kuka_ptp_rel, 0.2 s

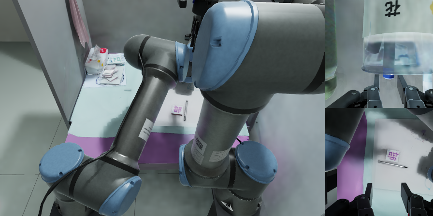R joints 85 -100 97 -80 -82 -98, 395 -126 337, -12 14 -98, 99 4 -12, 42. L joints -115 -156 -62 26 100 176, 850 -223 152, 95 -24 -21, 24 97 -1, 27. Camera -335 6 756, 71 -2 -70, -1 -100 1

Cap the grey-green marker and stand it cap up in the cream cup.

R: GRIP(42.1)
L: PTP_REL {A1 -0.11, A2 3.64, A3 -2.47, A4 -2.13, A5 0.04, A6 -0.28}
L: GRIP(26.7)
